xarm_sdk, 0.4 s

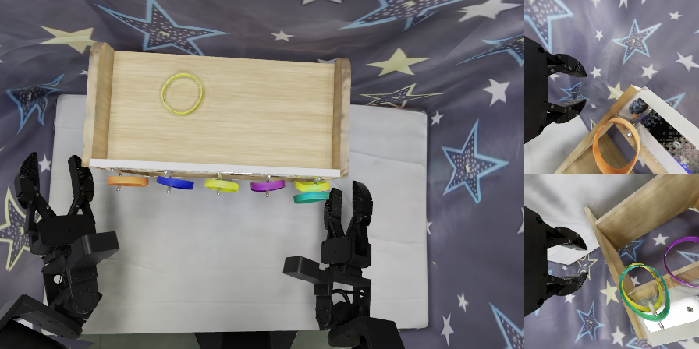R 300 -207 200, 93 -15 -34, 24 -48 85, 54. L 346 336 289, 94 28 -21, 2 -65 -76, 54. Camera 292 -1 852, 6 -4 -100, 0 -100 4
right.set_servo_cartesian([299.9, -206.8, 200.4, 112.2, -24.1, 71.5])
right.set_gripper_position(433)
left.set_servo_cartesian([346.0, 335.7, 289.4, -105.3, -38.0, -63.9])
left.set_gripper_position(437)

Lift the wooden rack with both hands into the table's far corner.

right.set_servo_cartesian([280.5, -158.6, 148.0, 100.2, -13.3, 84.1])
right.set_gripper_position(436)
left.set_servo_cartesian([305.4, 273.7, 195.1, -96.0, -20.7, -78.0])
left.set_gripper_position(436)
